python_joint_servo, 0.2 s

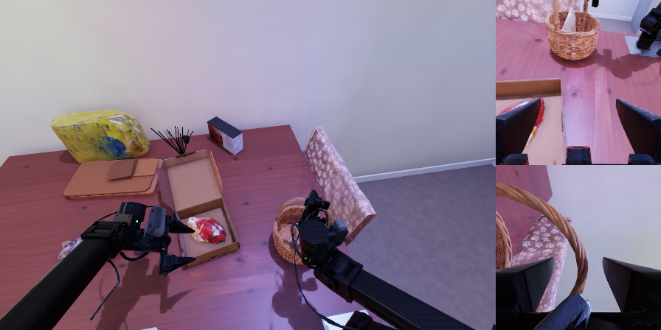R joints 38 58 32 14 52 102, 316 -227 236, 96 -24 -11, 10 -8 99, 60. L joints -9 76 53 -47 57 61, 237 129 172, 8 -85 -53, -99 -14 8, 87. Camera -68 -28 801, 69 -3 -72, -7 -100 -3
right.servo_j([0.656, 1.011, 0.560, 0.253, 0.903, 1.782])
right.gripper.move(0.060)
left.servo_j([-0.152, 1.334, 0.918, -0.816, 0.992, 1.057])
left.gripper.move(0.087)

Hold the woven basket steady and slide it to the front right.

right.gripper.move(0.019)
left.gripper.move(0.088)
